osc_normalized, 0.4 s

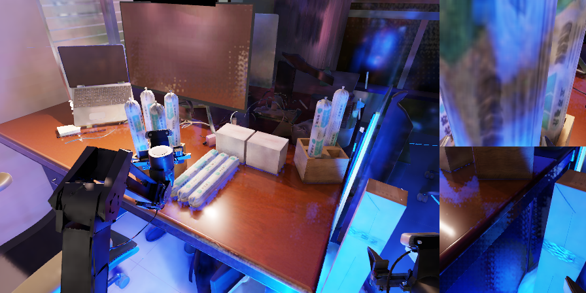R 240 -295 85, 97 4 -25, 4 -100 -1, 88. L 571 285 151, 97 25 -3, 25 -97 0, 59. Camera -127 79 588, 85 2 -53, 2 -100 -1

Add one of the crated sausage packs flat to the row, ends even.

[0.000, 0.000, 0.000, 0.000, 0.000, 0.000, -1.00, 0.018, -0.001, 0.001, -0.018, 0.051, -0.003, 1.00]
